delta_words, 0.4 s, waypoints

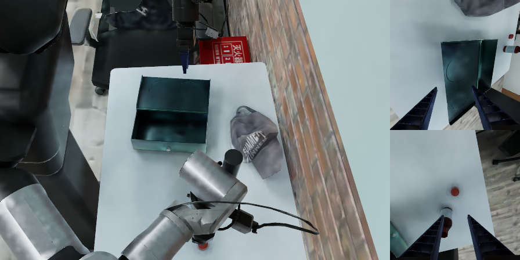R 16 912 284, 1 100 0, -26 0 -96, 46. L -34 937 849, 4 82 -58, -7 -57 -82, 69. Camera 1057, 0 84 54, 100 0 0

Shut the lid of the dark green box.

R left 1 down 1 open 1 L left 2 down 27 near 21 tipaway 0 open 1
